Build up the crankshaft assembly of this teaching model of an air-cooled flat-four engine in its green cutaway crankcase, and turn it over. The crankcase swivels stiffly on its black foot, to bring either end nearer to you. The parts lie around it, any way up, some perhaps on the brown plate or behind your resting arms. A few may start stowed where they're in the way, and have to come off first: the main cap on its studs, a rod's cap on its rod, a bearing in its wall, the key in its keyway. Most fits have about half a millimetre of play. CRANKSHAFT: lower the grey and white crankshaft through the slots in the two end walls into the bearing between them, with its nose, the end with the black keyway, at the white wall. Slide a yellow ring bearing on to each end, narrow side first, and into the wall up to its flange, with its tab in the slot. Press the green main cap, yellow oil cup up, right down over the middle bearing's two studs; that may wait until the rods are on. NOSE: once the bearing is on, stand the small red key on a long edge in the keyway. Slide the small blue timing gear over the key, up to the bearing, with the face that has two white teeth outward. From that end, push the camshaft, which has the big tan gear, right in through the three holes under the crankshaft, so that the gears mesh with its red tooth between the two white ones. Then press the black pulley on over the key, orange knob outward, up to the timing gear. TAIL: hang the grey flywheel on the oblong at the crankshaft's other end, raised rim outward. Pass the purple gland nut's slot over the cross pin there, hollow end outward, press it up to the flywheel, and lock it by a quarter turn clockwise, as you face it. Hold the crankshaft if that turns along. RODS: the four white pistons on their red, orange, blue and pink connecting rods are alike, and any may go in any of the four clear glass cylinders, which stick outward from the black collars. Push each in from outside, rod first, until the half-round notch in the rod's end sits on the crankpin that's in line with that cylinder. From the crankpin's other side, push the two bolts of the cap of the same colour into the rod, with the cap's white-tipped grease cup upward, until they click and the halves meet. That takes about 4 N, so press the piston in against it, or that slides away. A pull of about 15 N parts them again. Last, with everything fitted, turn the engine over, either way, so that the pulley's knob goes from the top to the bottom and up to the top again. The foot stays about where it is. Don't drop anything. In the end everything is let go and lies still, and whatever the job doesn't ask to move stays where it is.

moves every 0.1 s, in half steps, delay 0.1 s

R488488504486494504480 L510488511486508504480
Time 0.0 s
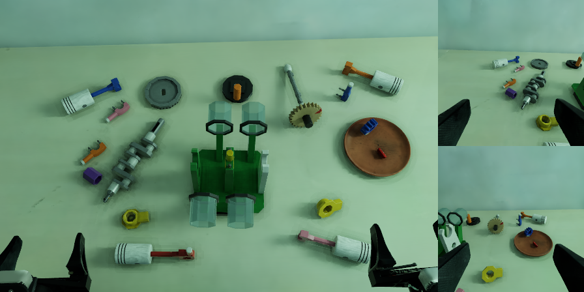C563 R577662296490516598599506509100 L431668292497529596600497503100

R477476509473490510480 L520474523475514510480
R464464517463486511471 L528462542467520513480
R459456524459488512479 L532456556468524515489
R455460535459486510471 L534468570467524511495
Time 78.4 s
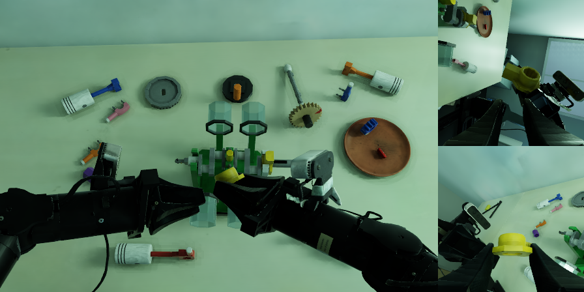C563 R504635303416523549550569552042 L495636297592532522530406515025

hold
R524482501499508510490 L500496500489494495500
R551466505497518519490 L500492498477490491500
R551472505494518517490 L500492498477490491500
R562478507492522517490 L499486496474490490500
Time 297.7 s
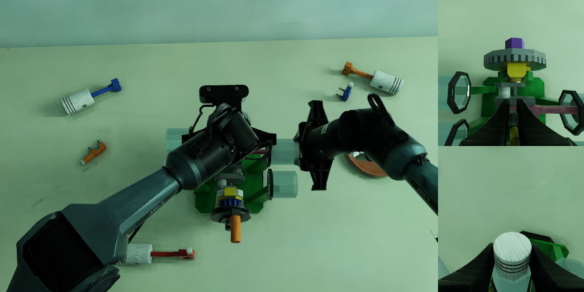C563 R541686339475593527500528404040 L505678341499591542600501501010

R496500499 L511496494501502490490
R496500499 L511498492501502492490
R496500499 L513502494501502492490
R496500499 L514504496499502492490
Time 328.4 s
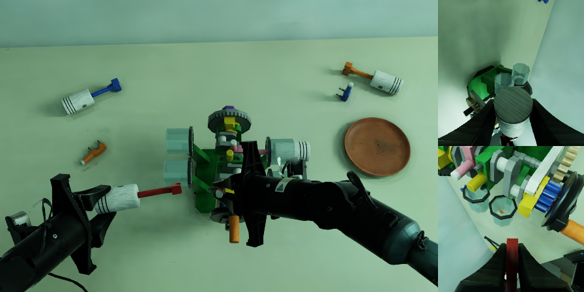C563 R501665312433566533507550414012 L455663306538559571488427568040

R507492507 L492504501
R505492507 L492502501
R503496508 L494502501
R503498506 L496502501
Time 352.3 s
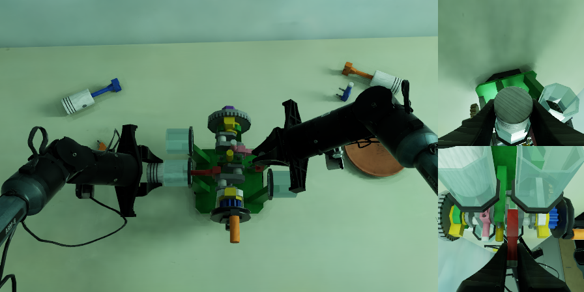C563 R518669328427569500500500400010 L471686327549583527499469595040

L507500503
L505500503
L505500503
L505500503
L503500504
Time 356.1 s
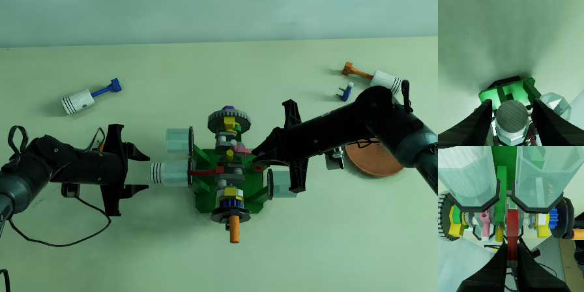C563 R518669328427569500500500400010 L465686327550583526500470595049

L500500500500500500460
L500500500500500500466
L500500500500500500485
hold
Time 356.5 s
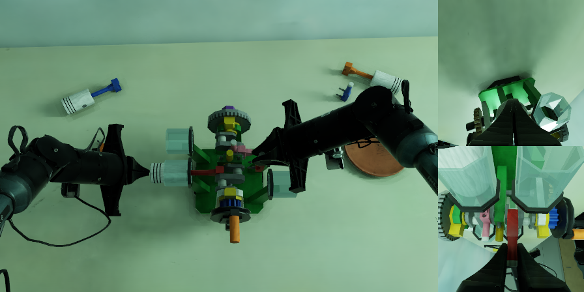C563 R518669328427569500500500400010 L465686327550583526500470595000

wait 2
L506500499
L512500500
L516500500
L518500501
L521500503
L519500503
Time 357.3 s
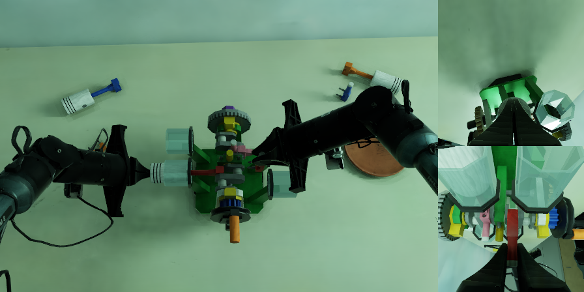C563 R518669328427569500500500400010 L467686327551582525501470595000

L517500506
L517500508
L517500508
L519500507
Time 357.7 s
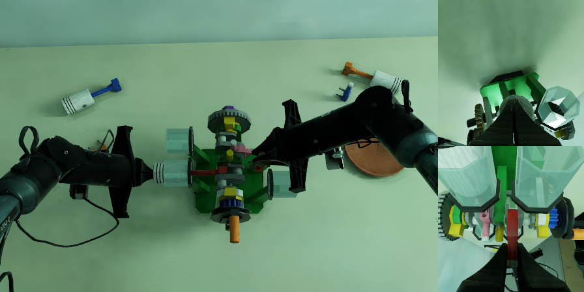C563 R518669328427569500500500400010 L469686326551583525501471596000

L519500507
L520500509
L520500509
L520500511
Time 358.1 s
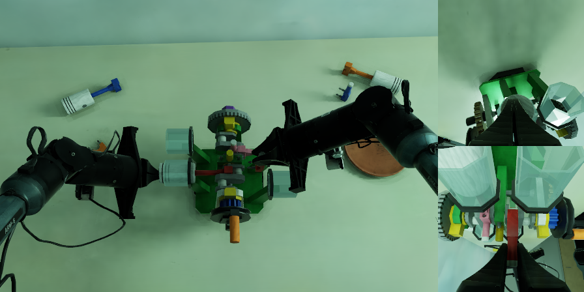C563 R518669328427569500500500400010 L472686326551583525501471596000

L518500512
L512500512
L508500511
L506502511
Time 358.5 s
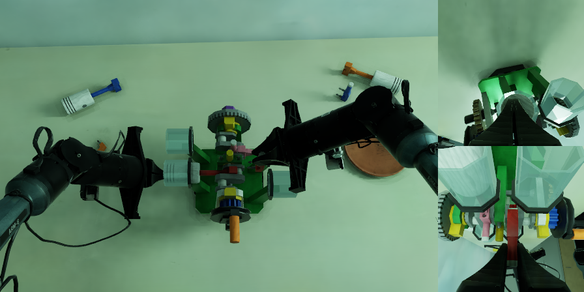C563 R518669328427569500500500400010 L474685326551582525500471596000

L504502512
L504502512
L504502512
L503502510
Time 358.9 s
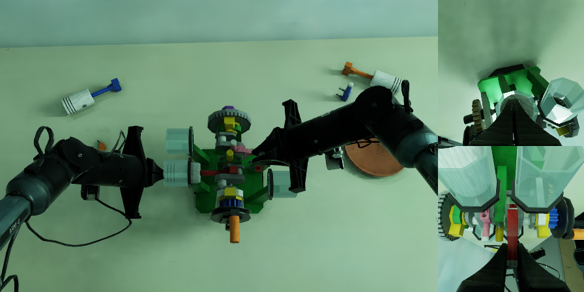C563 R518669328427569500500500400010 L474685326551582525500471596000

L503500506
hold
hold
hold
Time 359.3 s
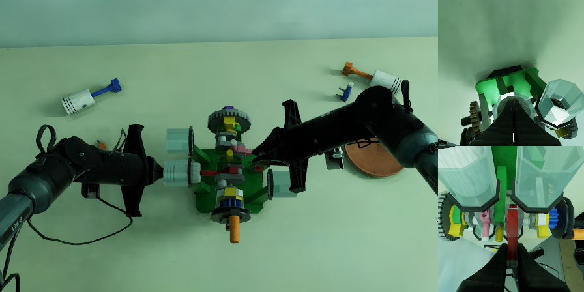C563 R518669328427569500500500400010 L474686327550583526500470595000

R498504498
R498510498500500498490
R498514498
R498518498
R500524498
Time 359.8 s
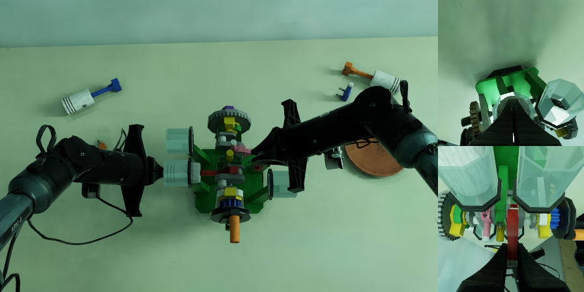C563 R518669328428569501500501400010 L474686327550583526500470595000

R499524496
R499526496
R499526496
R501524496
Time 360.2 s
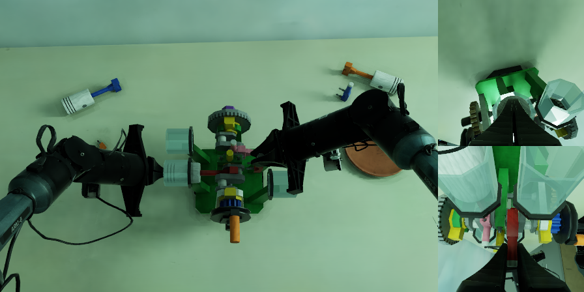C563 R518671328428569501500502400010 L474686327550583526500470595000

R502526498
R502526498
R500524498
R499526496
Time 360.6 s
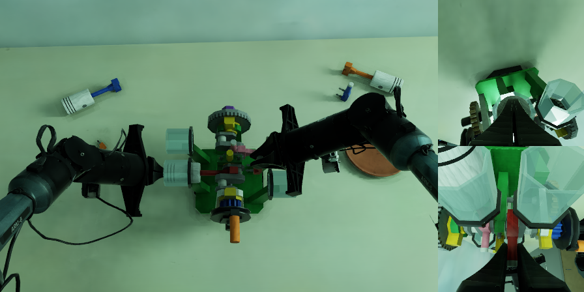C563 R518673328428569501500502400010 L474686327550583526500470595000

R501528496
R501526496
R499520496
R499514496
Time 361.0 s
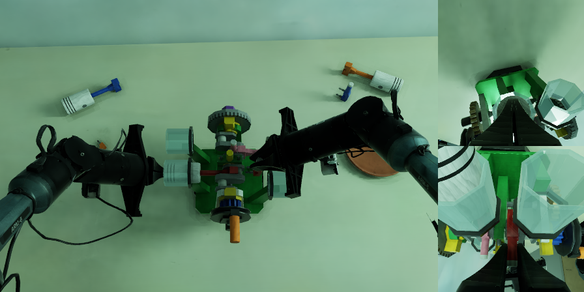C563 R518676328428569501500502400010 L474686327550583526500470595000

R495512497
R491512495
R487510496
R485510496
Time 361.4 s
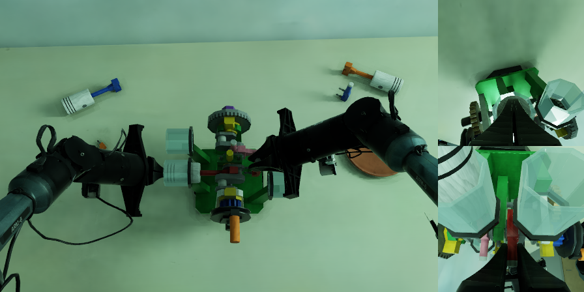C563 R517676328428569501501502400010 L474686327550583526500470595000

R488508498
R490506499
R494504501
R498504502
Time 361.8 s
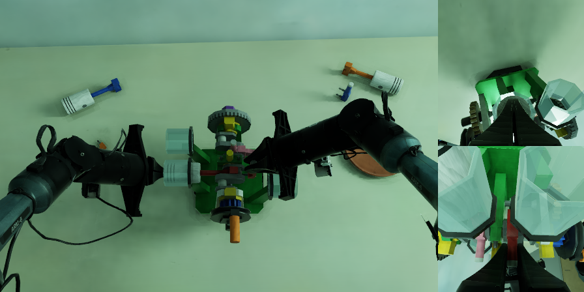C563 R515677327428569500501502400010 L474686327550583526500470595000

R500506502
R500506502
R498504500
hold
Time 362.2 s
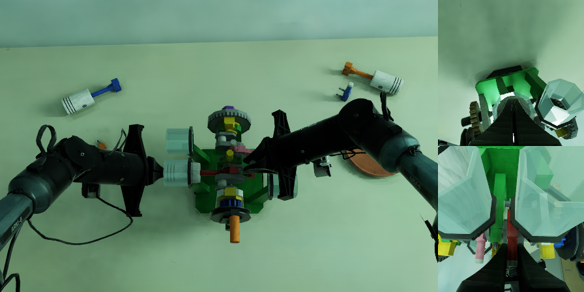C563 R515677328428569500501501400010 L474686327550583526500470595000

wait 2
R500502500
R500502500500500498490
R496502499
R494502499
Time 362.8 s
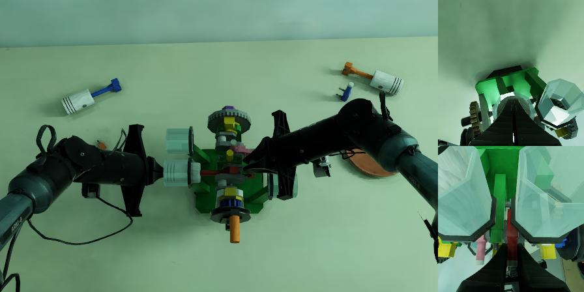C563 R514677328428570500500500400010 L474686327550583526500470595000

R494502499
R492502499
R492500497
R490498497
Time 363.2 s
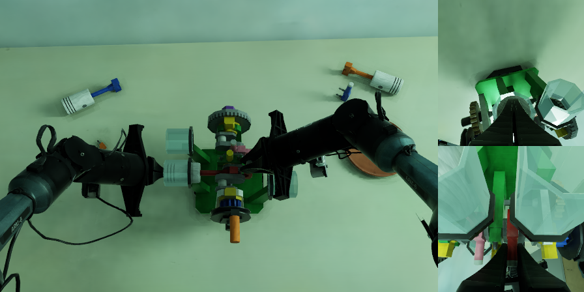C563 R513677328428570500500500400010 L474686327550583526500470595000

R487496496502498502490
R487494494
R485492494500496502490
R483490492
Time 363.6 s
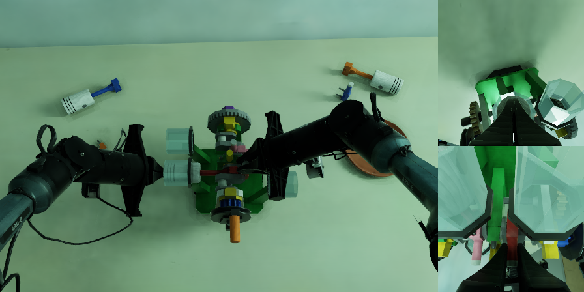C563 R511677327428570501500501400010 L474686327550583526500470595000

R480490491501496504490 L502500500
R478490491 L504500499
R480490491
R480488491
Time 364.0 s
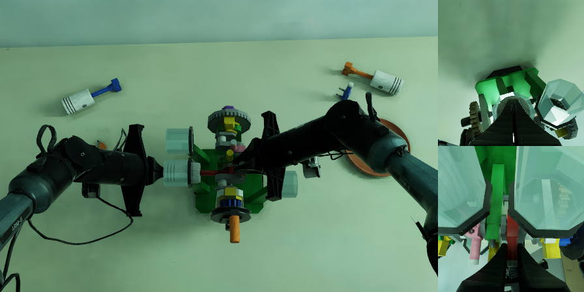C563 R510677327428570500500501400010 L474686327550583526500470595000

R478488491499496504490
R476488489499496504490
R474488490499496504490
R474488490499496504490
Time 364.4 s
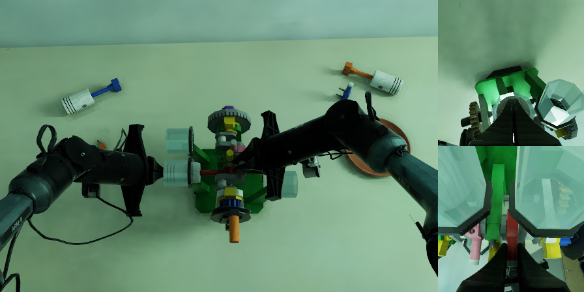C563 R510677327429570500500501400010 L474686327550583526500470595000

R474488490501496506490
R474488490501494506490
R476488489501496506490
R476488489499496506490
R474488490499496506490
R474488490499496506490
R476488489499496506490
R484490490501496504490 L500500500
R493492493498498502490 L496500499
R497494494 L496500499
R497492494 L496500499
R501496496500500500490 L494500499
R506498499 L494500499
R510500501 L494500499
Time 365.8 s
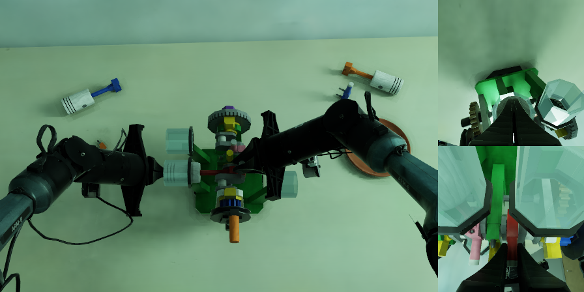C563 R510677327429570500500501400010 L474686327550583526500470595000

R514504502500502498490 L492500501
R512504500 L492500501
R510502501 L494500499
R510502501 L496500499
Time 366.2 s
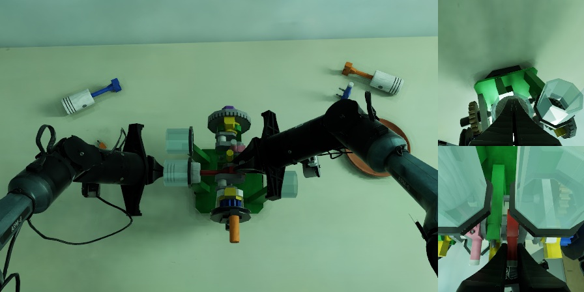C563 R510677328429570500500501400010 L474686328550582527500469595000

R510502501 L496502499
R510502501
R510502501
R510502501
R510502501
R510502499
R508502501
R508502501
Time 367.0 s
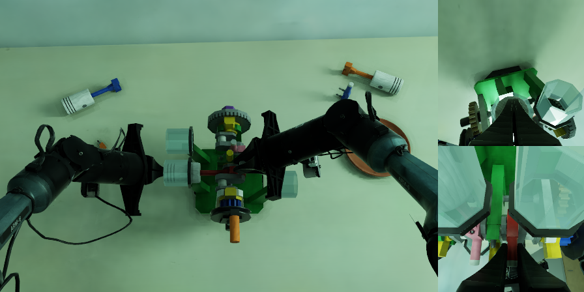C563 R510677327429570500499500400010 L474686328550582527500469595000

R506502501
R506502501
R500498500
R494496499500500500490
R496496499500500500514
R496496499502498500509
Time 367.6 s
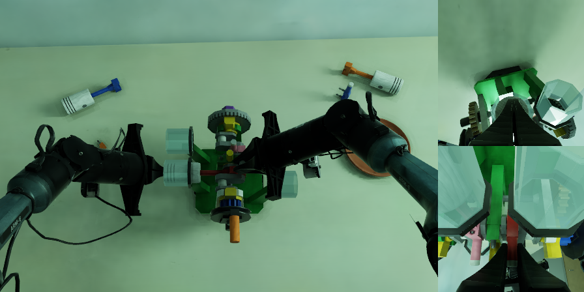C563 R510677327429570500499500400012 L474686328550582527500469595000

R496496499502498500505
R492494497
R489492495
R487494496
